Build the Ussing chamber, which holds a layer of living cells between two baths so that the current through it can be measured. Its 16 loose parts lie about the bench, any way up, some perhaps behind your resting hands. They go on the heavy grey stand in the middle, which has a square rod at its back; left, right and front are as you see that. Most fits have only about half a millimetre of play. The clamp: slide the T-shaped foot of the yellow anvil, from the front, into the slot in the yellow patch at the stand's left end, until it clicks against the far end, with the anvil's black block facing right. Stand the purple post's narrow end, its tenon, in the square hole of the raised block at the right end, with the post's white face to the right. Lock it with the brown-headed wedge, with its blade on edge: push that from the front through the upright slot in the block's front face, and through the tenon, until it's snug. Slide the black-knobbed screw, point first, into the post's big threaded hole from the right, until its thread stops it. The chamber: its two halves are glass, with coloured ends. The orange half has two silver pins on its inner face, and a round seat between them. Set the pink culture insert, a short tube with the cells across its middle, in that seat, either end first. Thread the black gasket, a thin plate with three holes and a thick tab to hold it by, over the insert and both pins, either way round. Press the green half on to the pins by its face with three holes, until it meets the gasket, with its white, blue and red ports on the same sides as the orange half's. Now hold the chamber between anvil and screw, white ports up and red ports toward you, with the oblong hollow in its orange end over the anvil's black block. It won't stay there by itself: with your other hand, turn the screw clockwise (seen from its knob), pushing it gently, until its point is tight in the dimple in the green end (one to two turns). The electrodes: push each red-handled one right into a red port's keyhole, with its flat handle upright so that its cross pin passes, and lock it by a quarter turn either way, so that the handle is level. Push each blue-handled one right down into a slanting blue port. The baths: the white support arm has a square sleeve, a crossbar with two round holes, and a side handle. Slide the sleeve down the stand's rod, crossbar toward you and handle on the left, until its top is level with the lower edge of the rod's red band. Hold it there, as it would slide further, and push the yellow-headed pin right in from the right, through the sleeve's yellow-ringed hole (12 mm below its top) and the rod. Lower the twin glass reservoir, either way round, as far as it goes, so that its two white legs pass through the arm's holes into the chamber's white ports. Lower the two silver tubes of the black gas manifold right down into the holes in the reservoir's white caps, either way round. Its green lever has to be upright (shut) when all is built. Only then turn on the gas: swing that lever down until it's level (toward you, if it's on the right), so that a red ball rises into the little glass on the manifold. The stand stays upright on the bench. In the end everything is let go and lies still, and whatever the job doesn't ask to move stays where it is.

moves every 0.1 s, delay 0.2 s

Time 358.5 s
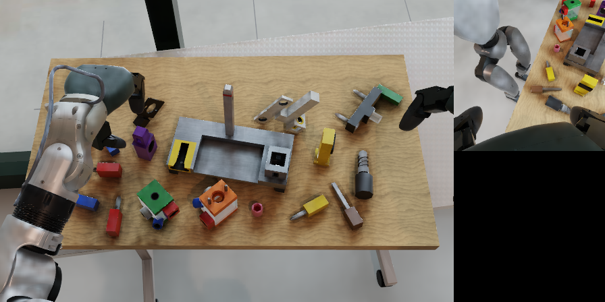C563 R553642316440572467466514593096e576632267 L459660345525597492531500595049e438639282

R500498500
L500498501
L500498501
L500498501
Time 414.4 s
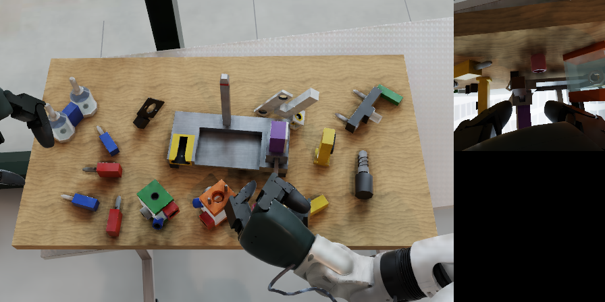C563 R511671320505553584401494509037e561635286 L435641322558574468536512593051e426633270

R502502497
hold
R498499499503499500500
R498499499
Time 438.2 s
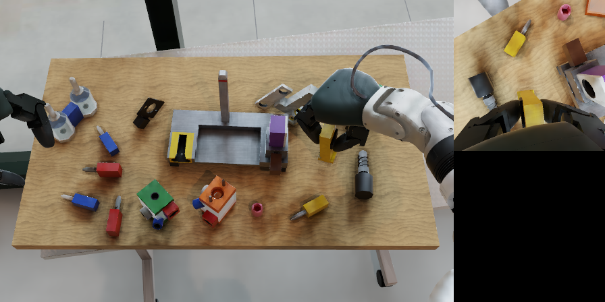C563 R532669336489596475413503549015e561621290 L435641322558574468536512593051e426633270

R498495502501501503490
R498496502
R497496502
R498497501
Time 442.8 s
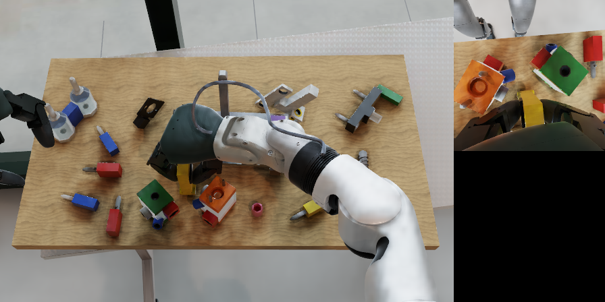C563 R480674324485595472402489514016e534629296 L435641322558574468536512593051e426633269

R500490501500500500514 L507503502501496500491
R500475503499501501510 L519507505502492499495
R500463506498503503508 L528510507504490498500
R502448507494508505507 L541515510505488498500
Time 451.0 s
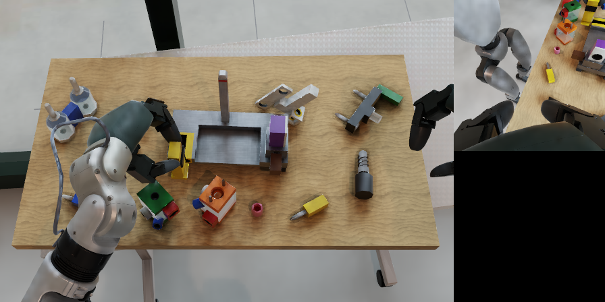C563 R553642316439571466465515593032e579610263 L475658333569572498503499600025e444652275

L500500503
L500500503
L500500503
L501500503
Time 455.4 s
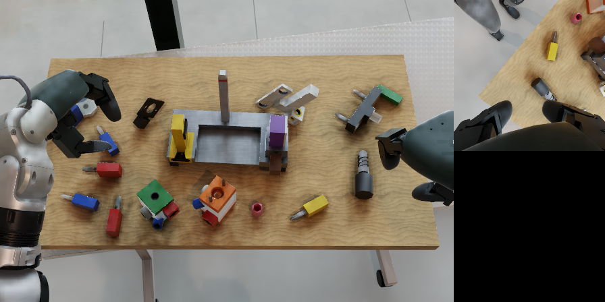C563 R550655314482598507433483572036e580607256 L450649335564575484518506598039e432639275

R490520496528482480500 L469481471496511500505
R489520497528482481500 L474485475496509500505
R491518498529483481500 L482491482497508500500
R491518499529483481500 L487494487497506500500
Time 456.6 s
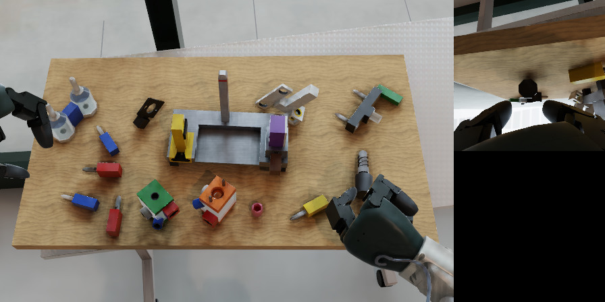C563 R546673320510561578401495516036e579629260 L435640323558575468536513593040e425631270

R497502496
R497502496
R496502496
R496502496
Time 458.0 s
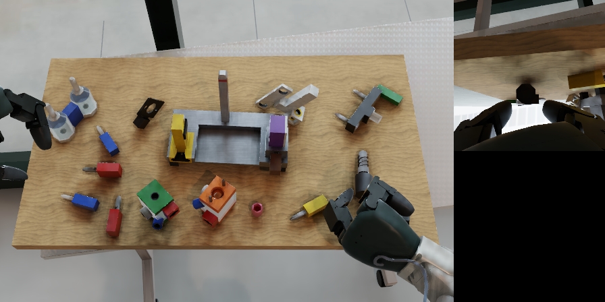C563 R544675321508560579401497513036e578632262 L435640322558575467536513593040e425631269

R506508515
R504507515
R504505511
R504502508
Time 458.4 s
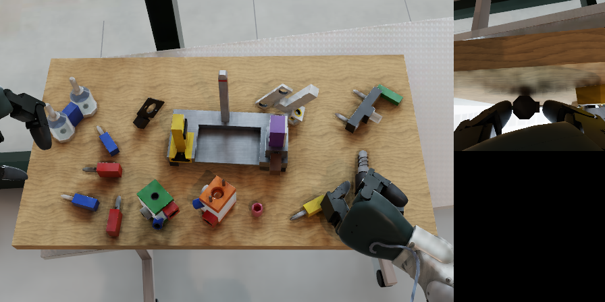C563 R545679326509561579401497514036e576635264 L435640322558575467536513593040e425631269

R503500505500502502495
R502500504500501502495
R501499503
R501499503
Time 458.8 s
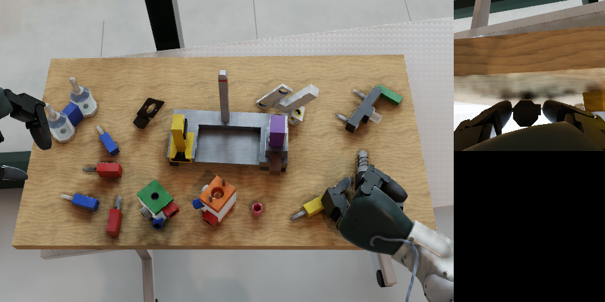C563 R545680327509560579401497513036e575636265 L435640322558575467536513593040e425631269

R501499503
R501499502500502501466
R501499502500501501466
R500499501500501500479
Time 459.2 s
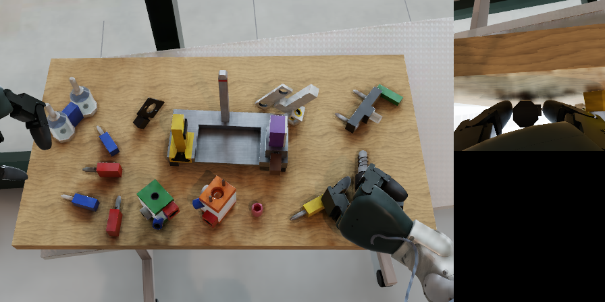C563 R546680328509561579401496515024e575637265 L435640322558575467536513593040e425631269

R500499501500500500481
R500499500500500500481
R500499500500500500481
R500494500
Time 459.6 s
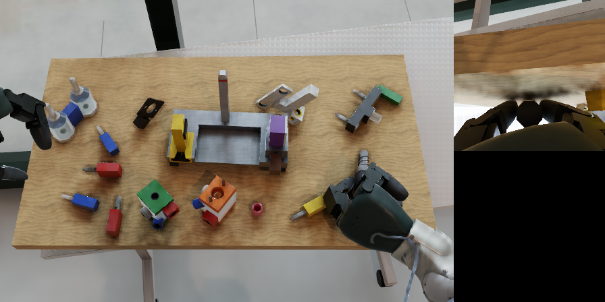C563 R546680328510561578401496515024e575636265 L435640322558575467536513593040e425631269

R500490500
R500485500
R500483500
R499488500
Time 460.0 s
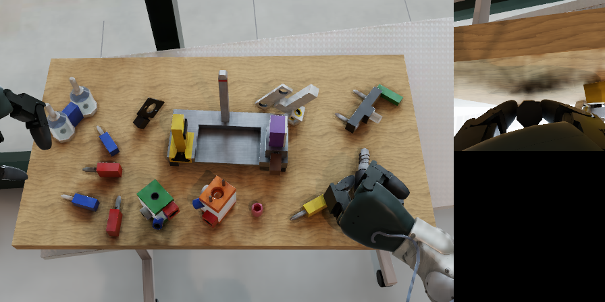C563 R546677328510561579401496515024e576635265 L435640322558575467536513593040e425631269

R499495500
hold
hold
hold
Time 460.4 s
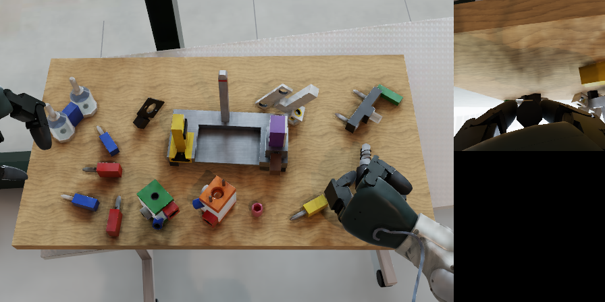C563 R546675328510561578401496515024e577633265 L435640322558575467536513593040e425631269

R502496503501502501490
R503492506502503503490
R505482513504508507490
R508474519506512511490
R513465525508518516490
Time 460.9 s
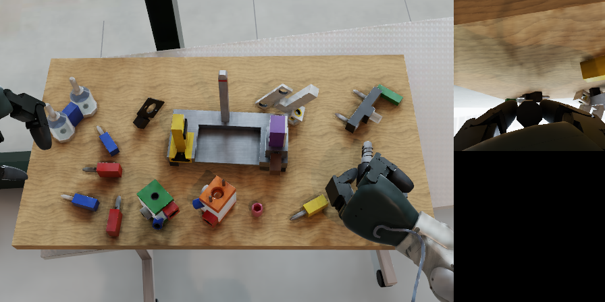C563 R546673329511561579402493519024e577633265 L435640322558575467536513593040e425631269

R517459529508522520490
R521458529508524523490
R524460527507525525490
R527465523505525526490
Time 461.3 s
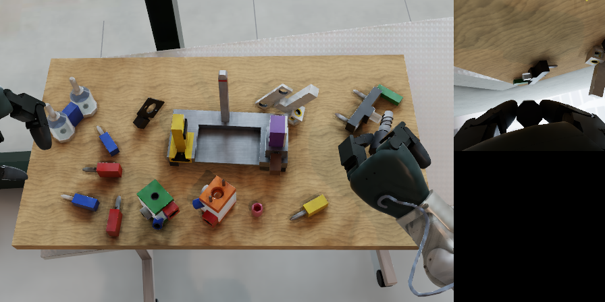C563 R552659340519557580416467543024e576633267 L435640322558575467536513593040e425631269

R528468519504525527490
R528474516503523528490
R528478513502522528490
R528483510501522529490
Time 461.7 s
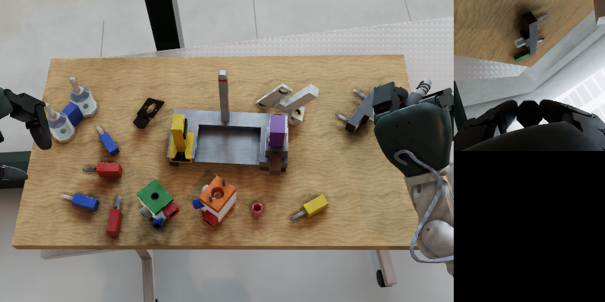C563 R560651345522561576442445560024e575634269 L435640322558575467536513593040e425631269

R527487508500521529490
R525493505499520530490
R523496504498519530490
R519501502497517531490
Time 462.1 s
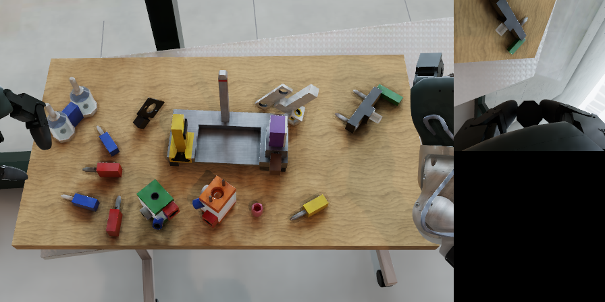C563 R568648348518569570481433572024e573636271 L435640322558575467536513593040e425631269

R516503501497515531490
R511507500496513532490
R507508500495512532490
R503511499495511532490
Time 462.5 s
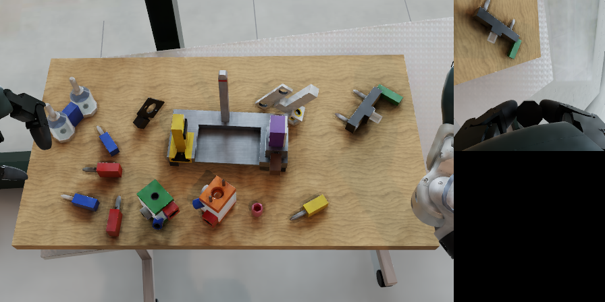C563 R572651348498578562526440576024e570639274 L435640322558575467536513593040e425631269

R501512498495511532490
R496513497494509532490
R493513497494508533490
R488513497494507533490
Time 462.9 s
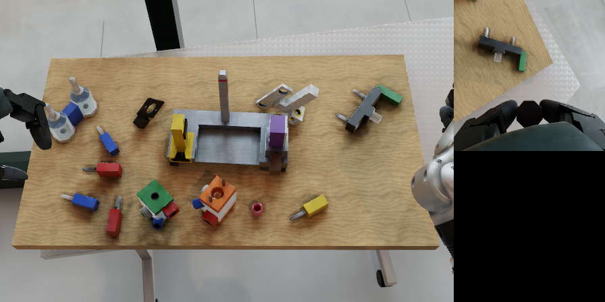C563 R571655347477578558553460575024e567641275 L435640322558575467536513593040e425631269

R485513497494506533490
R482512497494505533490
R479511496494503534490
R475509496495502534490
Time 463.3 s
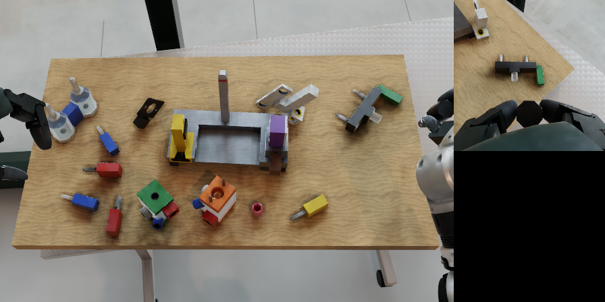C563 R565660346451568555570493571024e564643277 L435640322558575467536513593040e425631269

R473507497495501534490
R471505497496500534490
R470503497496499534490
R468500496497498534490
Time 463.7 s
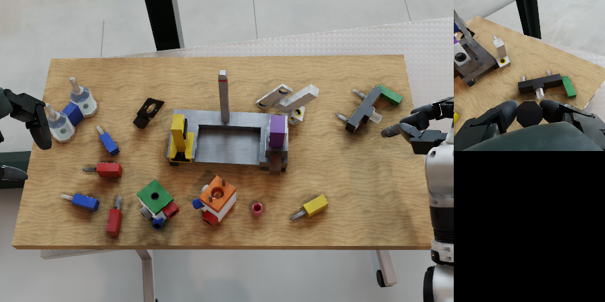C563 R554663344425541552565532568024e560646279 L435640322558575467536513593040e425631269

R467499495496497535490
R466496495498496535490
R466495495498496535490
R468493495499495534490
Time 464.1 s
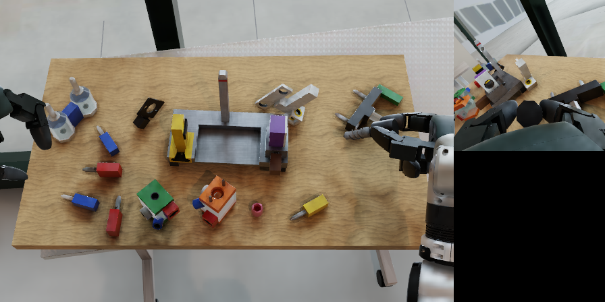C563 R543661342414507550544559567024e555649279 L435640322558575467536513593040e425631269

R470492494500495534490
R474494494501495529490
R476495494501495525490
R482498497501496515490
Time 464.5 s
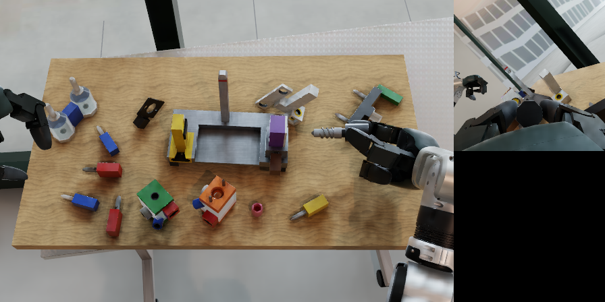C563 R535659340415477548519571567024e551652279 L435640322558575467536513593040e425631269

R484500499502497507490
R489500500502497501490
R491499500502497499490
R492500500501497499490
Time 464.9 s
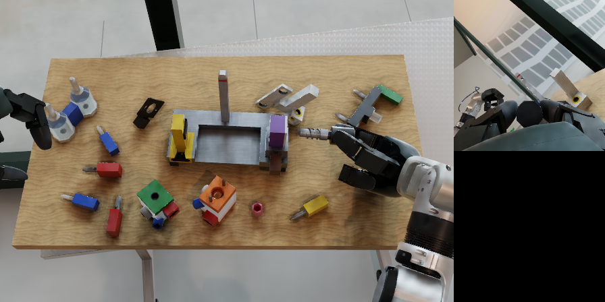C563 R532659340419465547508573568024e549653278 L435640322558575467536513593040e425631269

R493500500
R493500499
R492500499501497499490
R493500499
R494500499
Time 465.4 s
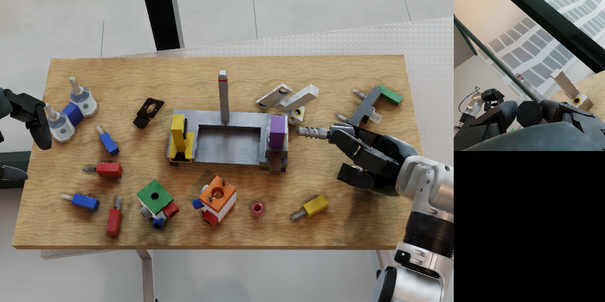C563 R532659340419465547508572568024e548654278 L435640322558575467536513593040e425631269

R496500499
R497499500
hold
hold
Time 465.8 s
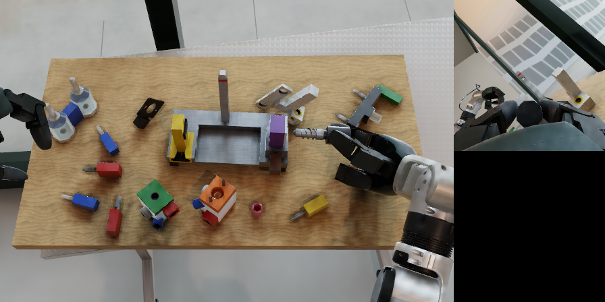C563 R530659340418465545507572569024e548654278 L435640322558575467536513593040e425631269

hold
R498501500500499500490
R496501500500498499490
R496501500
R498501500
R498501500
R498501501
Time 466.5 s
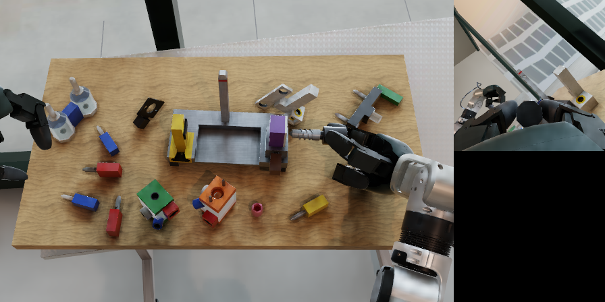C563 R529659340417466544507572569024e548654278 L435640322558575467536513593040e425631269

R497501501
R498501501
R498501500
R498501500
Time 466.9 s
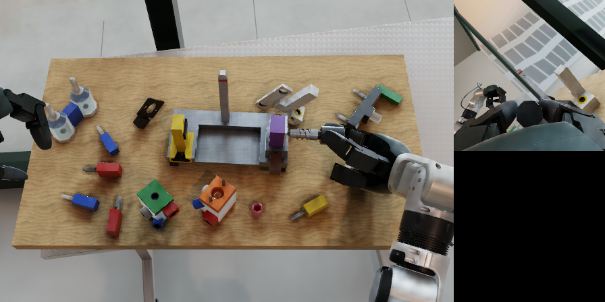C563 R528659340417465543506572569024e547654278 L435640322558575467536513593040e425631269

R496501500
R495502501
R497502501
R499501500
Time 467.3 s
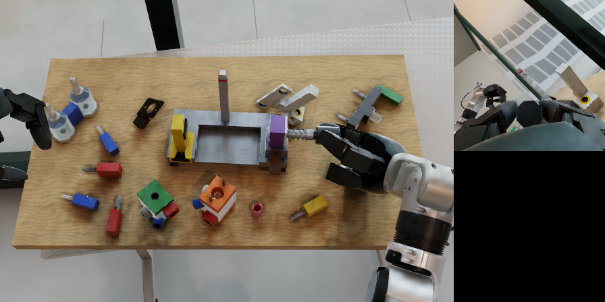C563 R527659340417465543506572570024e546654279 L435640322558575467536513593040e425631269

hold
hold
hold
hold
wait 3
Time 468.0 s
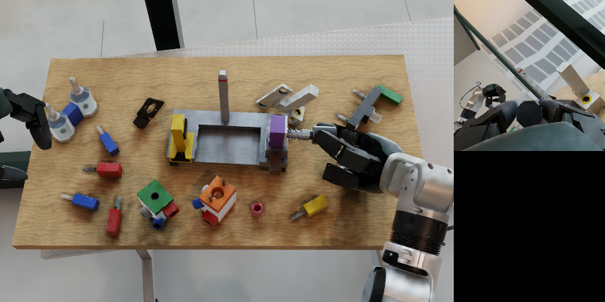C563 R526659340416466543506572569024e546654279 L435640322558575467536513593040e425631269

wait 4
R498501501500500501490
R495501501
R494500500
R491501500
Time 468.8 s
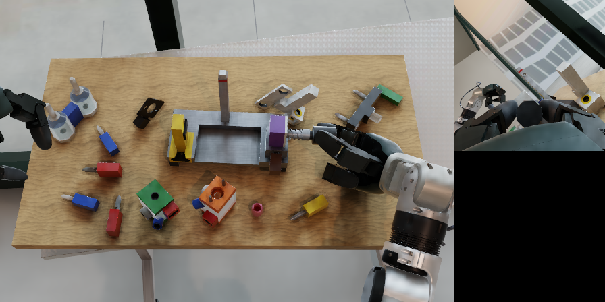C563 R526659340417465543506572569024e545654279 L435640322558575467536513593040e425631269

R490501500
R491500500
R492500500
R491500500
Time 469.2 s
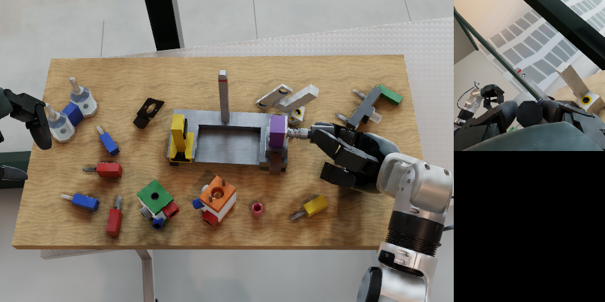C563 R525659340417466544508572569024e544654279 L435640322558575467536513593040e425631269

R492500499500498502490
R492500499500498502490
R492500499500498502490
R492500499
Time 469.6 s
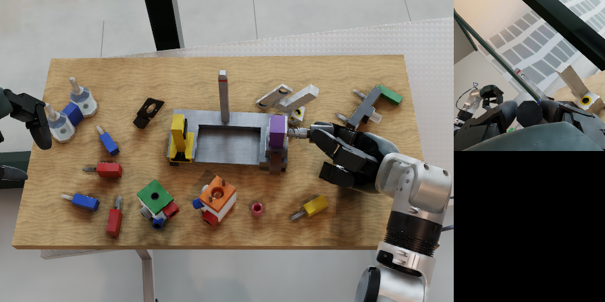C563 R525659341417466545508572569024e544654279 L435640322558575467536513593040e425631269

R492500499
R492500499
R492500499500498502490
R492500499
R492500499
R492500499500498502490
R492500499500498502490
R492500499
R492500499500497502490
R495500499
R497499499
R495500499
R495501498
R495501498
R495500498
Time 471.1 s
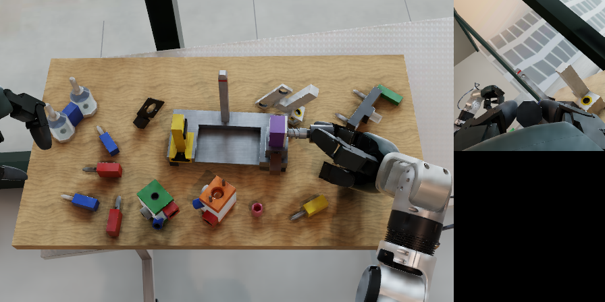C563 R525659340417465544507572569024e544654279 L435640322558575467536513593040e425631269

R495500497
R495500497
R495500498
R495499498
R496499499
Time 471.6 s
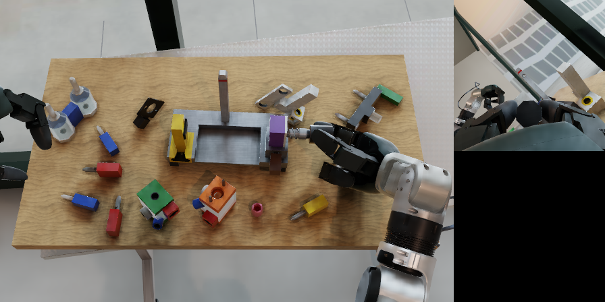C563 R525659340417465544507571570024e544654279 L435640322558575467536513593040e425631269

R497499499
R497499500
R497499500
R495500500
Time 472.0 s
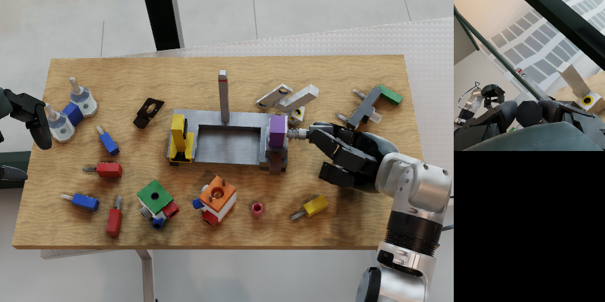C563 R525659340417465543507571570024e544654279 L435640322558575467536513593040e425631269

R494500499
R493500500
R491499500
R492500500
